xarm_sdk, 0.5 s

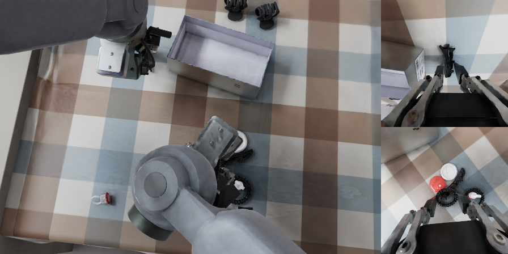R 370 -58 16, 27 -15 -95, -50 -87 0, 53. L 593 101 12, 24 -2 -97, 4 100 -1, 26. Camera 247 -39 745, 25 4 -97, 11 -99 -1
right.set_servo_cartesian([370.2, -58.5, 15.7, 180.0, -17.9, -30.0])
right.set_gripper_position(509)
left.set_servo_cartesian([593.2, 101.3, 12.3, -179.6, 13.9, 177.6])
left.set_gripper_position(248)

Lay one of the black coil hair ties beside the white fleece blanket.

right.set_servo_cartesian([370.5, -58.6, 58.4, 180.0, -18.0, -30.0])
right.set_gripper_position(408)
left.set_servo_cartesian([593.6, 101.8, 58.7, -179.5, 14.1, 177.5])
left.set_gripper_position(245)
